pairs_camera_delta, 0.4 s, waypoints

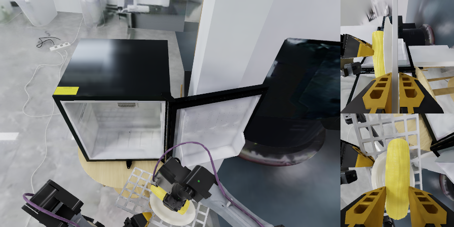R 8 304 747, -27 50 82, 49 -66 56, 38. L -80 388 771, 79 -43 44, -6 65 76, 8. Camera 991, 6 -66 -75

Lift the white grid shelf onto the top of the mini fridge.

R: position x=+2 y=+10 z=-4 rotation rx=-2.9 ry=-1.0 rz=-2.2 grip=-38 | L: grip=-8
